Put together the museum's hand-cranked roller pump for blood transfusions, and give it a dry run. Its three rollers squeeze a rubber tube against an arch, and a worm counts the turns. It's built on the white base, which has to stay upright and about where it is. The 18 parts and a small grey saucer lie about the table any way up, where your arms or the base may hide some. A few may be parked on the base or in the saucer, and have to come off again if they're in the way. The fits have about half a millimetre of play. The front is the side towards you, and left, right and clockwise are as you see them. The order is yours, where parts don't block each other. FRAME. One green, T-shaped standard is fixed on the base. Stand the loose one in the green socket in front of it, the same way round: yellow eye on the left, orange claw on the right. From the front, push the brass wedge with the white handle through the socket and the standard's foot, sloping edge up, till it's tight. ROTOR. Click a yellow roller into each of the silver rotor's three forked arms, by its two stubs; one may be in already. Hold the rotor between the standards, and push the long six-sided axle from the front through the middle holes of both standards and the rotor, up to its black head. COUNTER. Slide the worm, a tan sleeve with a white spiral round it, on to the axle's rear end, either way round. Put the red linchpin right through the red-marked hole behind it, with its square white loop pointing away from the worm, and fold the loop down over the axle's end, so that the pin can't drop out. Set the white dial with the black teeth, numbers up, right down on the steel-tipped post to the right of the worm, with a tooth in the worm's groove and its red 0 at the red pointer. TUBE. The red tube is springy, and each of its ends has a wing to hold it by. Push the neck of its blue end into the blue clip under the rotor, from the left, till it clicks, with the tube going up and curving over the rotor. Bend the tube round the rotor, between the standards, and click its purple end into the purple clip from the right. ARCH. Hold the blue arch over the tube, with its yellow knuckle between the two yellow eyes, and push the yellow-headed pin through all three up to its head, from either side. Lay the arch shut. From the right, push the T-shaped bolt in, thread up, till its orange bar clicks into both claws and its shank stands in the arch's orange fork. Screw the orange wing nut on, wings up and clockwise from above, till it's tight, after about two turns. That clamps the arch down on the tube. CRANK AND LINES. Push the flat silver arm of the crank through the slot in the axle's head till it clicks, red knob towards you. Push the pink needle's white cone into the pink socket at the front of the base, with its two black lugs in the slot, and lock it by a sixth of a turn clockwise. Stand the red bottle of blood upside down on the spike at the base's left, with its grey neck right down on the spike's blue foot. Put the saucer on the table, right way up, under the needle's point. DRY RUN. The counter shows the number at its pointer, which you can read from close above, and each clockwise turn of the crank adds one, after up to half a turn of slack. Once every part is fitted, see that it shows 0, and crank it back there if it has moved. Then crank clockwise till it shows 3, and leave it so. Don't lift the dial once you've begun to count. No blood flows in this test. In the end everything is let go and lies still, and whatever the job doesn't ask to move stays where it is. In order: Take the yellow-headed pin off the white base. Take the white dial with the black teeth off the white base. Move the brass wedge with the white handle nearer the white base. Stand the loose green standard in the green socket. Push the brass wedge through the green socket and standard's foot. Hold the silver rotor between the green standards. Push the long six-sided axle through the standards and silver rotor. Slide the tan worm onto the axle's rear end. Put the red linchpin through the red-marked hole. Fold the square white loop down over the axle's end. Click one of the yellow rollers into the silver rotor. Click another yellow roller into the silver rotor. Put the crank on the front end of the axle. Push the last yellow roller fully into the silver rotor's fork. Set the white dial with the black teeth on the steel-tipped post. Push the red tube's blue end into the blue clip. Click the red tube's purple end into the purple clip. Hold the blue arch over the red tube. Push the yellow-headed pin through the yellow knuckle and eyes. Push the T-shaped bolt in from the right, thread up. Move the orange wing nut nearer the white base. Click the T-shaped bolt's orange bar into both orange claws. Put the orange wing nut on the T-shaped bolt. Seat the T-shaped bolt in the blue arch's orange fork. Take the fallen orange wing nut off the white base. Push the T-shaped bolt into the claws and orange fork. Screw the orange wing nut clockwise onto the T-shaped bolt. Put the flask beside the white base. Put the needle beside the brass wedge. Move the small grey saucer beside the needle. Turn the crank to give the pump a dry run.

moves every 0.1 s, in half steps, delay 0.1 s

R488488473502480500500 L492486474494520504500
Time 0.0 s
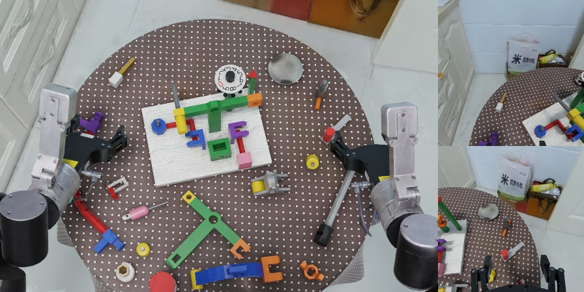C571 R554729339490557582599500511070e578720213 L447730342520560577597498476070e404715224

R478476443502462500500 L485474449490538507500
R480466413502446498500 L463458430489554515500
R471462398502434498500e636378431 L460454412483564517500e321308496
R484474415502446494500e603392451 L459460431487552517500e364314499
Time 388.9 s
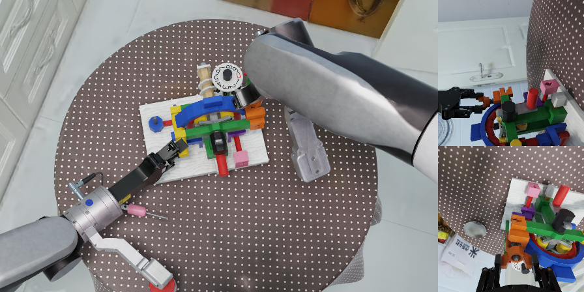C571 R512722351489597523409500458043e573631286 L482736336574513566485599498016e378685253

R498502498500534498490
R500502498500536500490
R498502498500534500490
R498502498500534498490
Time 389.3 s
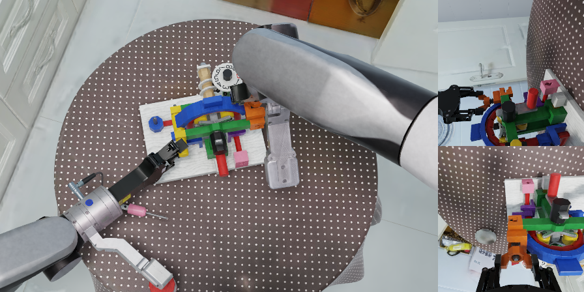C571 R512722351496597525401500483043e569629286 L482736336574513566485599498016e378685253

R498502498500534500490
R498502498500534500490
R498502500500536500490
R496502498500536500490
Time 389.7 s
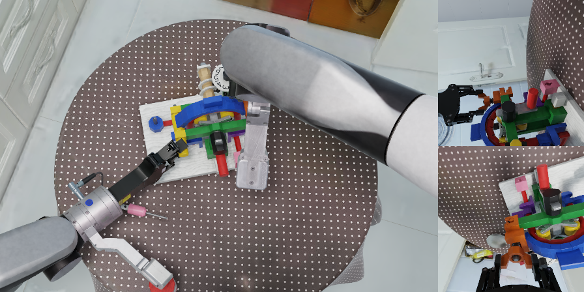C571 R512722351503597525401500512043e566629287 L482736336574513566485599498016e378685253

R496502498500536500490
R496502500500534500490
R496502500500534500490
R496502500500536500490
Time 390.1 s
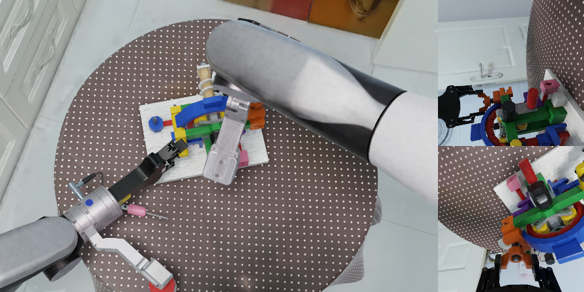C571 R512722351510597524407500538043e562629288 L482736336574513566485599498016e378685253

R496502498500536500490
R496502498500536500490e468496502
R496502500500536500490e464494502
R498502500500534496490
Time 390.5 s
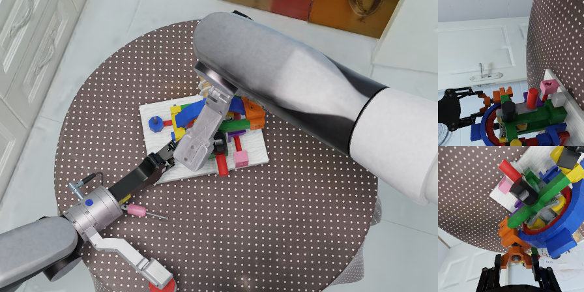C571 R511722351515597520421500561043e557630289 L482736336574513566485599498016e378685253

R498502500500534496490
R496502500502536498490
R496502500502536498490
R496502498500534498490
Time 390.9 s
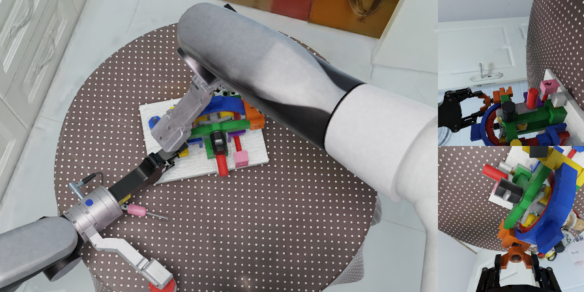C571 R511722352521596517437501578043e552631290 L482736336574513566485599498016e378685253

R496502500500526500490
R496502500502518500490
R498502498500510500490
hold
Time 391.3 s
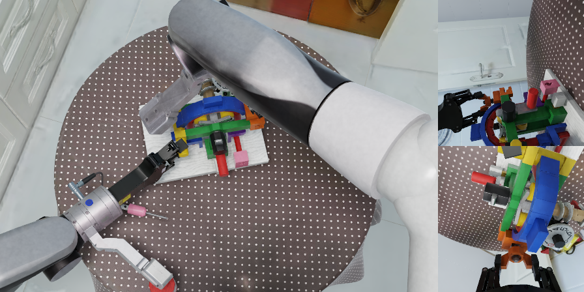C571 R511722352525596513453500589043e548633290 L482736336574513566485599498016e378685253

hold
hold
hold
R496502498
R494500498
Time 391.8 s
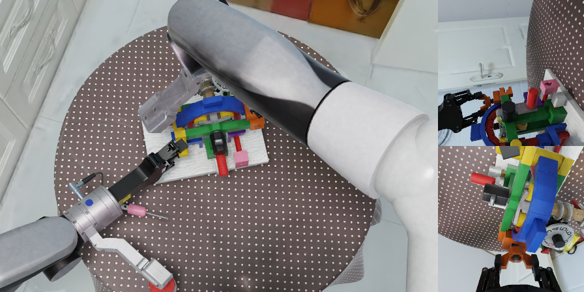C571 R511722352525596512454500589043e548633290 L482736336574513566485599498016e378685253

R496500498
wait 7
R498498498
R498496498
R496496498
R496498498
R496498498
R496500500
R496500500e492492497
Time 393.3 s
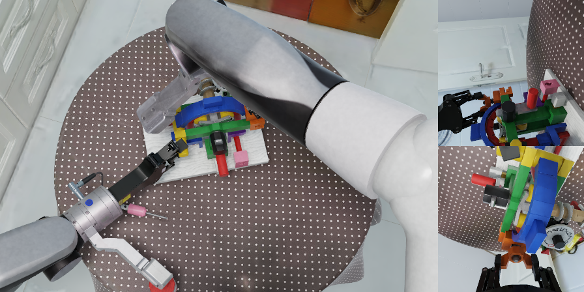C571 R510722351525596512455501589043e547633290 L482736336574513566485599497016e378685253

R496500500e492492497
R496498500
R496500500
R496500500
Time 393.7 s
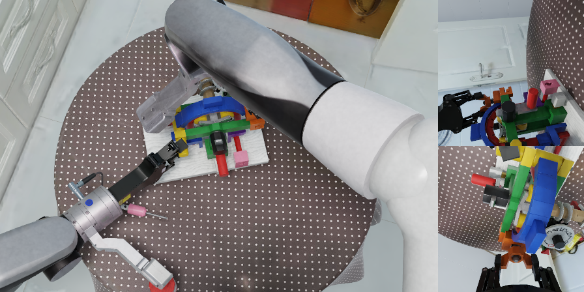C571 R510722351525596512455501589043e546632290 L482736336574513566485599497016e378685253

R496500500
R496500500
R496500500
R498500500
hold
R498500500500498500517
R498500500500498500517
R498500500500500500515
R502496504
R504496504
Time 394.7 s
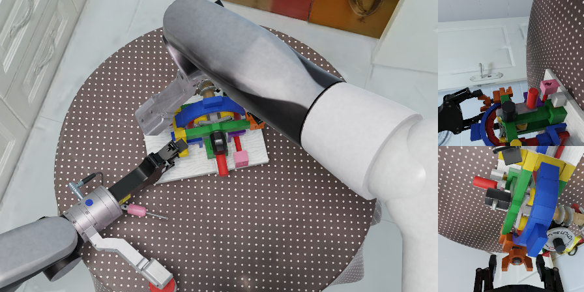C571 R510723351525596511454501589058e546632290 L482736336574513566485599498016e378685253

R504496506
R504496506
R504484506
R504470506
R505466508500478502500
R507470508496456504500
